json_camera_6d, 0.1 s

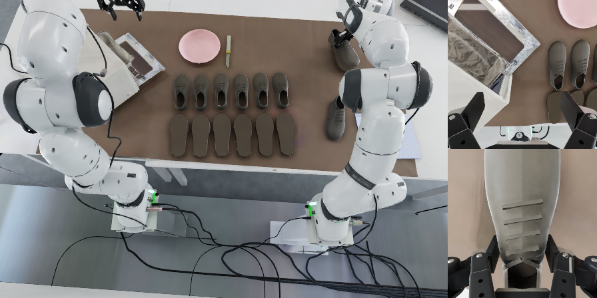R 537 -481 1228, -6 28 96, -86 46 -19, 53. L -342 -463 964, 3 41 91, 100 5 -5, 88. Camera 1085, 0 -33 -94
{"right": {"position": [0.537, -0.481, 1.228], "rotation": [0.500, 0.838, -0.217, -0.864, 0.465, -0.195], "gripper": 0.053}, "left": {"position": [-0.342, -0.463, 0.964], "rotation": [0.068, -0.913, 0.403, 0.997, 0.050, -0.055], "gripper": 0.088}}

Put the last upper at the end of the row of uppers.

{"right": {"position": [0.521, -0.453, 1.221], "rotation": [0.709, 0.684, -0.172, -0.704, 0.669, -0.240], "gripper": 0.014}, "left": {"position": [-0.342, -0.463, 0.964], "rotation": [0.068, -0.913, 0.403, 0.997, 0.050, -0.055], "gripper": 0.088}}
